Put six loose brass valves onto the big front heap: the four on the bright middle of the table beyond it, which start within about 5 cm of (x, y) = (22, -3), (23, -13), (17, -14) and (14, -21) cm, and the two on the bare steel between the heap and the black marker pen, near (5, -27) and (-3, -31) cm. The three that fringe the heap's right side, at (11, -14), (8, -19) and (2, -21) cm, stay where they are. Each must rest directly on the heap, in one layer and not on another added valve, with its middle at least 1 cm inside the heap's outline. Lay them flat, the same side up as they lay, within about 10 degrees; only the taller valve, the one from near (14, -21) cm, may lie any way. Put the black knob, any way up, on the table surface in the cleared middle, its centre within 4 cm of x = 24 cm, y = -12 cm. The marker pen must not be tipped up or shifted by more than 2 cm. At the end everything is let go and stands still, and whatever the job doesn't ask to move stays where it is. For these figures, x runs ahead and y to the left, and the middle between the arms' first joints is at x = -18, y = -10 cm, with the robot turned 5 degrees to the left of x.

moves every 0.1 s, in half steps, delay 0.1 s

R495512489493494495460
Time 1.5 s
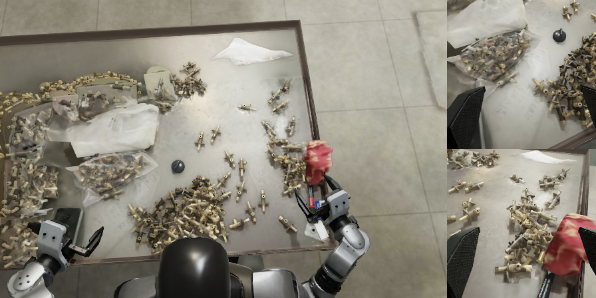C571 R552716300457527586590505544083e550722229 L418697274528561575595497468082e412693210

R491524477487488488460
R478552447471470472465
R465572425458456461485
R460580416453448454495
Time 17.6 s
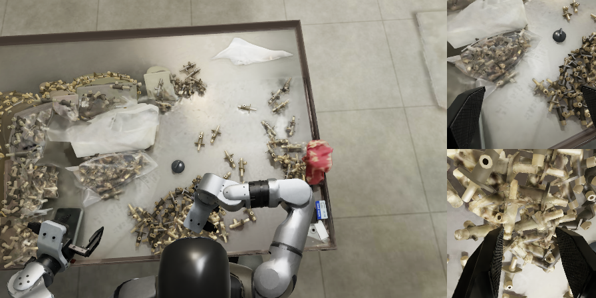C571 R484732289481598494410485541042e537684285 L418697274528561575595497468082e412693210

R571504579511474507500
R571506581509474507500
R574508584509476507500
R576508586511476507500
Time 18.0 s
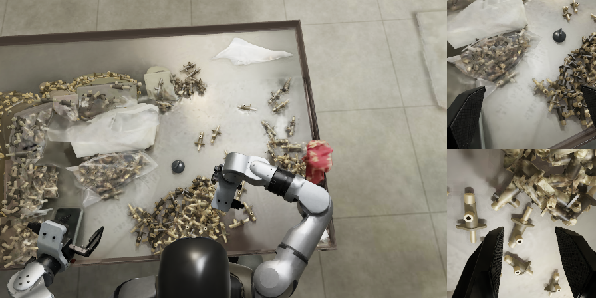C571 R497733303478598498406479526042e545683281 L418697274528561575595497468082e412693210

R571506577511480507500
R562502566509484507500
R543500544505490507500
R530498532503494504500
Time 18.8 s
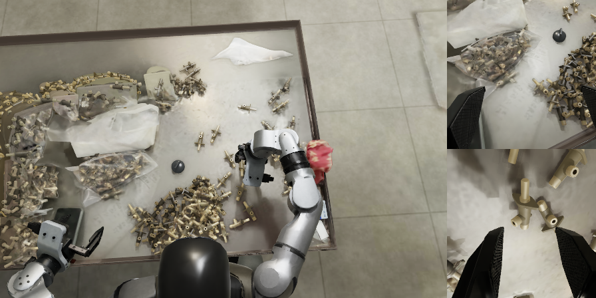C571 R512736319475597501404475510042e541685284 L418697274528561575595497468082e412693210

R498494502
R496494501
R498494502
R498494502
hold
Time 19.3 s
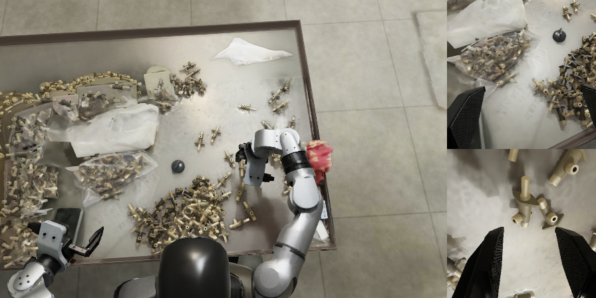C571 R512735319474597502404474510042e541684284 L418697274528561575595497468082e412693210

hold
hold
hold
R500518500
R500536502
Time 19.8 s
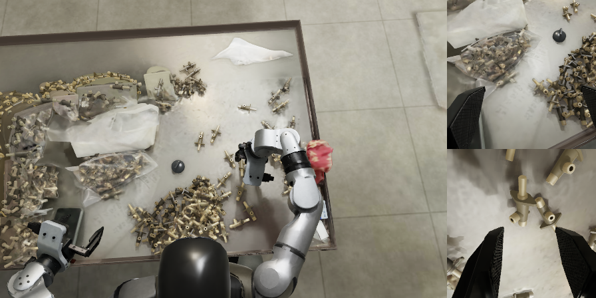C571 R511735320473596502404473510042e541685284 L418697274528561575595497468082e412693210

R502552502
R502554502500502498500
R504542502
R502530502
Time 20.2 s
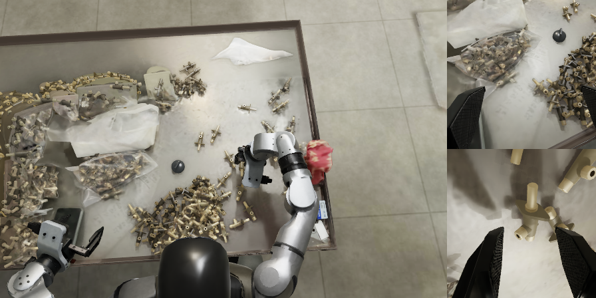C571 R511743320473596502404473511042e539688284 L418697274528561575595497468082e412693210

R500518500500500498460
R500510498500500498460
R500506498498500498473
R502506496498498498480
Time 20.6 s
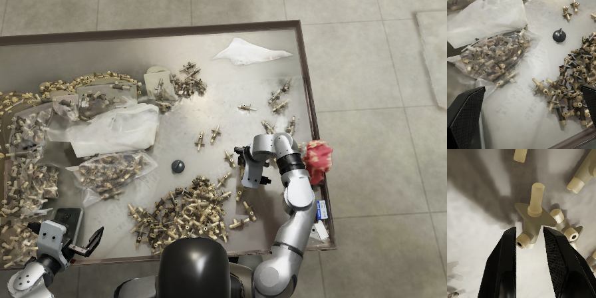C571 R511745320473596503404473512021e539689284 L418697274528561575595497468082e412693210

R500506496498498500480
R500506496498498500480
R502490496
R502476496
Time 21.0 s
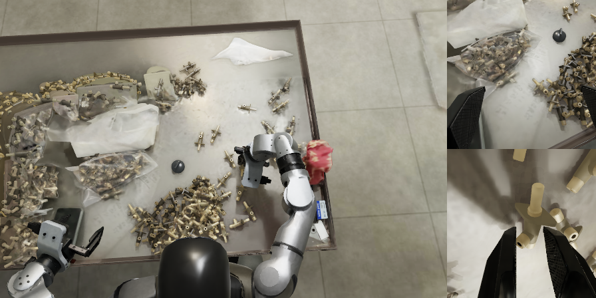C571 R511745320473596503404473512021e538689284 L418697274528561575595497468082e412693210

R498456498
R494442501
R494450501
R494464499
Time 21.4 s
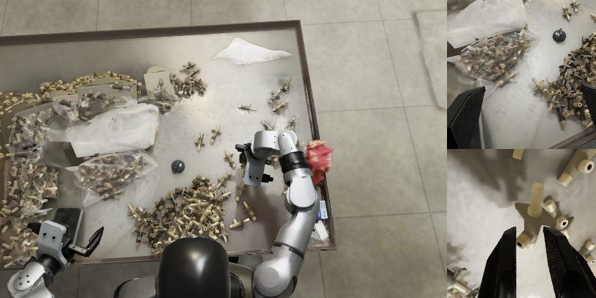C571 R512738320475597502404475512021e539686284 L418697274528561575595497468082e412693210

R496480500
R496488501
R496492501
R498492504
